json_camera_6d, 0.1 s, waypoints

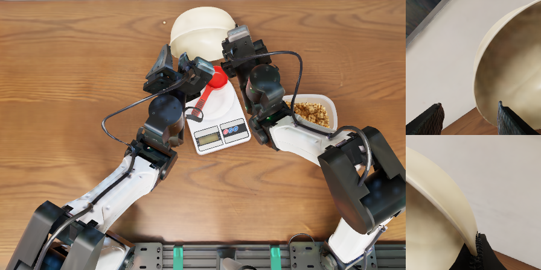R 76 -235 762, -22 -93 29, 91 -31 -28, 4. L -59 -168 712, 3 -94 33, 76 24 61, 39. Camera 883, -1 -31 -95
{"right": {"position": [0.076, -0.235, 0.762], "rotation": [-0.349, -0.201, -0.915, 0.910, -0.307, -0.280], "gripper": 0.004}, "left": {"position": [-0.059, -0.168, 0.712], "rotation": [0.650, -0.235, -0.723, 0.759, 0.238, 0.606], "gripper": 0.039}}

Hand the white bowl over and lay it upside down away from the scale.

{"right": {"position": [0.076, -0.234, 0.763], "rotation": [-0.350, -0.199, -0.915, 0.909, -0.308, -0.281], "gripper": 0.000}, "left": {"position": [-0.059, -0.177, 0.715], "rotation": [0.649, -0.240, -0.722, 0.761, 0.241, 0.603], "gripper": 0.040}}
